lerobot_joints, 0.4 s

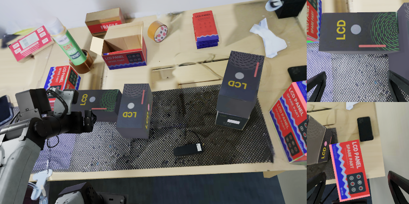R joints -14 78 98 -83 -6 -12, 279 -362 307, 45 -1 -89, -2 -100 1, 98. L joints 18 58 45 -45 9 15, 254 368 147, 54 3 -84, 2 -100 -2, 98. Camera 11 -10 705, 47 20 -86, 9 -98 -18
{"right_j1.pos": -13.9, "right_j2.pos": 78.1, "right_j3.pos": 97.6, "right_j4.pos": -83.1, "right_j5.pos": -5.5, "right_j6.pos": -11.8, "right_grip.pos": 100, "left_j1.pos": 18.1, "left_j2.pos": 58.0, "left_j3.pos": 44.5, "left_j4.pos": -44.7, "left_j5.pos": 8.6, "left_j6.pos": 15.0, "left_grip.pos": 100}

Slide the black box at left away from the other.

{"right_j1.pos": -13.9, "right_j2.pos": 78.1, "right_j3.pos": 97.6, "right_j4.pos": -83.1, "right_j5.pos": -5.5, "right_j6.pos": -11.8, "right_grip.pos": 100, "left_j1.pos": 21.0, "left_j2.pos": 55.6, "left_j3.pos": 27.3, "left_j4.pos": -26.5, "left_j5.pos": 12.1, "left_j6.pos": 17.1, "left_grip.pos": 100}
